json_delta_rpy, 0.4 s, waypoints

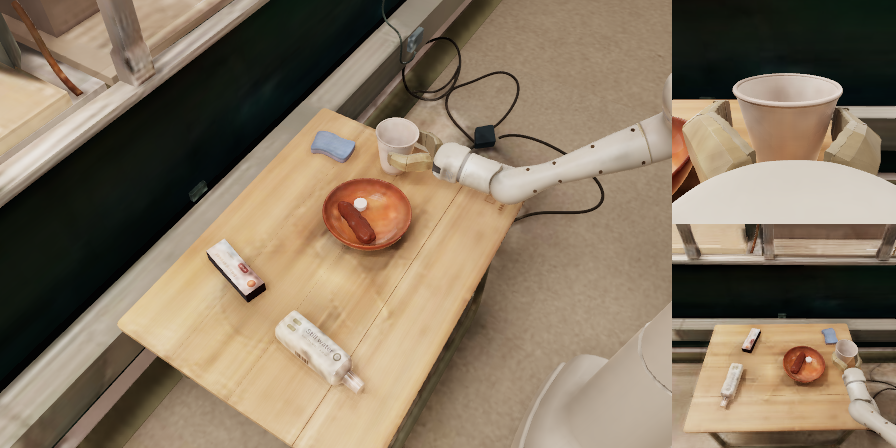R 662 -316 92, 100 -1 -3, -1 -100 0, 142. Camera 278 620 1045, 32 -53 -78, -85 -52 0

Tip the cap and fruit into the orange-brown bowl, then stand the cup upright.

{"arm": {"position": {"x": -57.6, "y": 1.3, "z": 46.4}, "grip": 1.00}}
